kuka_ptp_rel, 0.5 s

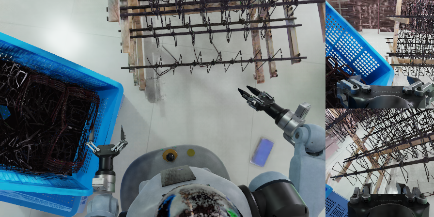R joints -101 70 70 116 45 -40 -40, 335 -344 533, 78 43 -45, 17 -84 -51, 54. L joints 122 -77 -35 -134 -10 -6 3, 302 205 558, 95 -16 -27, -17 -99 0, 104. Camera 171 21 1525, 15 -3 -99, -21 -98 0

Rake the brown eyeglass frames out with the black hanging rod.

R: PTP_REL {A1 6.95, A2 -9.37, A3 -12.33, A4 -22.43, A5 27.66, A6 -0.20, A7 -1.55}
R: GRIP(51.9)
